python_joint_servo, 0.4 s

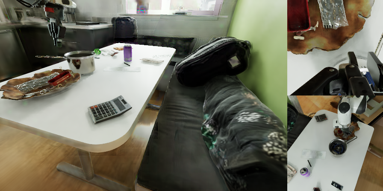R joints 3 27 27 -103 -9 121 29, 537 292 184, -16 0 -99, -7 100 1, 20. Camera 266 -512 321, 66 56 -50, 66 -75 3
arm.servo_j([0.053, 0.475, 0.468, -1.802, -0.162, 2.117, 0.506])
arm.gripper.move(0.020)

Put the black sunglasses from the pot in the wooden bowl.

arm.servo_j([0.176, 0.763, 0.405, -1.273, -0.205, 1.799, 0.570])
